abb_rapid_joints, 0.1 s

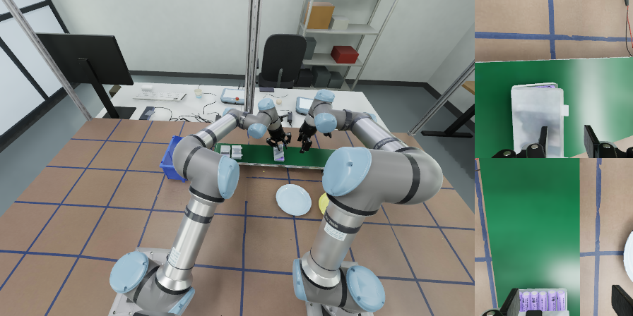R joints 84 -69 87 -108 -86 85, 637 -278 190, 0 9 -100, -100 2 0, 87. L joints -114 -140 -54 -65 67 -26, 676 -197 137, -1 -42 -91, -2 -91 42, 40. Camera -115 29 936, 66 3 -75, 6 -100 2
T_ROB_R: MoveAbsJ [84.5,-69.3,87.1,-108.0,-85.8,85.5], vmax, fine, tool0;
T_ROB_R: g_MoveTo 87.3;
T_ROB_L: MoveAbsJ [-114.4,-139.8,-53.8,-64.9,66.8,-25.7], vmax, fine, tool0;
T_ROB_L: g_MoveTo 39.7;

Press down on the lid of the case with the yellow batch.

T_ROB_R: MoveAbsJ [85.0,-69.8,85.1,-106.0,-90.2,86.0], vmax, fine, tool0;
T_ROB_R: g_MoveTo 87.6;
T_ROB_L: MoveAbsJ [-115.6,-142.0,-52.0,-64.0,67.1,-26.9], vmax, fine, tool0;
T_ROB_L: g_MoveTo 39.6;
